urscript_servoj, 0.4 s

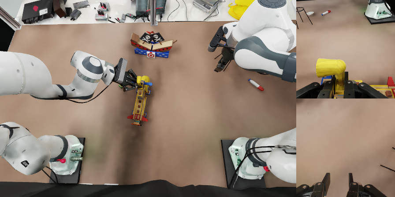R joints 39 -17 -11 -137 -4 120 -28, 398 -327 289, 0 0 -100, 84 -55 0, 38. L joints -34 4 -7 -140 -88 139 133, 340 84 194, -11 -78 -62, -99 16 -2, 16. Camera 10 0 946, 31 4 -95, 1 -100 -4
servoj([0.6761, -0.3036, -0.1898, -2.3947, -0.0668, 2.0973, -0.4965]) # right
rq_move(145) # right
servoj([-0.5982, 0.0684, -0.1189, -2.4464, -1.5313, 2.4291, 2.3153]) # left
rq_move(207) # left

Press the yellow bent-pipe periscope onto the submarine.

servoj([0.6756, -0.3060, -0.1891, -2.3961, -0.0668, 2.0973, -0.4965]) # right
rq_move(144) # right
servoj([-0.5993, 0.0850, -0.1199, -2.4452, -1.5455, 2.4322, 2.3346]) # left
rq_move(255) # left
